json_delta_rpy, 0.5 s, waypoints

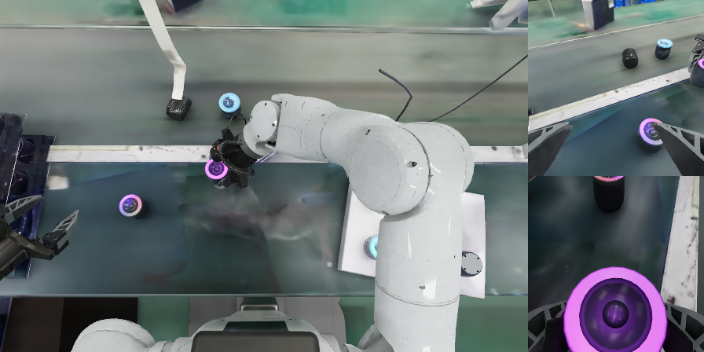R 375 112 66, -21 61 -76, 95 32 -1, 57. L 256 417 204, 76 -27 -59, -35 -94 -3, 79. Camera 150 -7 847, 27 0 -96, 1 -100 0

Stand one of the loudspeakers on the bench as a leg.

{"right": {"position": {"x": -12.2, "y": 21.5, "z": -12.6}, "rotation": {"roll": -0.1, "pitch": -0.9, "yaw": 1.6}, "grip": 0.21}}
